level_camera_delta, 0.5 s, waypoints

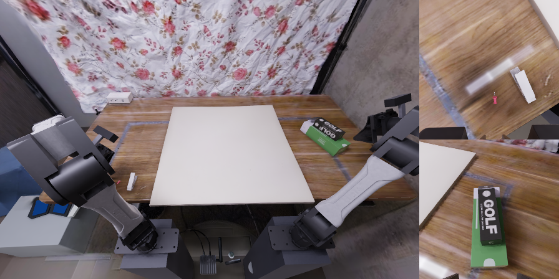R 608 494 481, -32 63 71, 92 3 39, 74. L -414 546 342, 16 96 24, 86 -2 -51, 21. Camera 634, -1 72 69, 100 2 0

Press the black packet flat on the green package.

R475489556497553483500 L500488501504501502501
